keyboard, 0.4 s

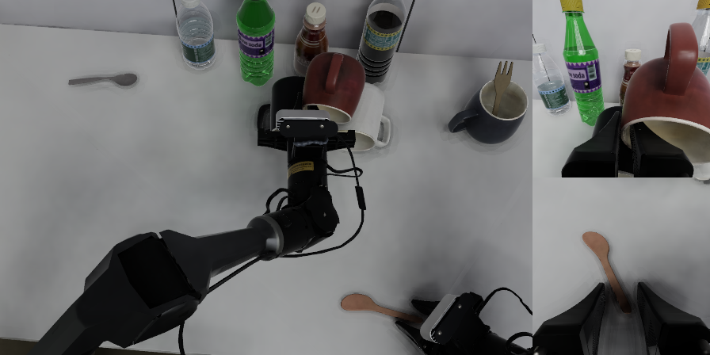R 220 936 174, -58 65 49, 65 0 76, 35. L 60 830 485, 1 19 98, 100 1 -1, 9. Camera 948, 0 92 40, 100 0 0

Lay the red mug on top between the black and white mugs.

R> x35 L> r5 w1 i1 l1 z27
